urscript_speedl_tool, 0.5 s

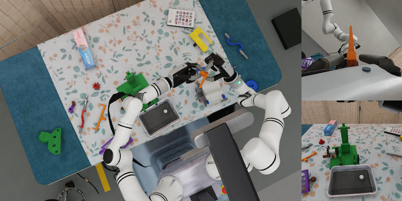R 221 1032 218, -82 -24 -52, -21 -72 66, 25, tips -11 73 130, -10 122 136, -17 87 82, -34 86 77, -53 91 74. L 207 1038 221, 87 -47 -17, 43 52 74, 15, tips -5 76 132, -3 116 139, 7 85 85, 25 87 81, 44 93 78. Camera 1385, 0 99 11, 100 0 0

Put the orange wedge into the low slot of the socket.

speedl(in_tool([0.000, -0.001, -0.049, 0.00, 0.00, 0.00]), a=5) # right
rq_move(171) # right
set_thumb([0.000, 0.000, 0.000]) # right
set_index([0.000, 0.000, 0.000]) # right
set_middle([0.000, 0.000, 0.000]) # right
set_ring([0.000, 0.000, 0.000]) # right
set_little([0.000, 0.000, 0.000]) # right
speedl(in_tool([0.000, 0.000, -0.001, 0.00, 0.00, 0.00]), a=5) # left
rq_move(255) # left
set_thumb([0.000, 0.000, 0.000]) # left
set_index([0.000, 0.000, 0.000]) # left
set_middle([0.000, 0.000, 0.000]) # left
set_ring([0.000, 0.000, 0.000]) # left
set_little([0.000, 0.000, 0.000]) # left
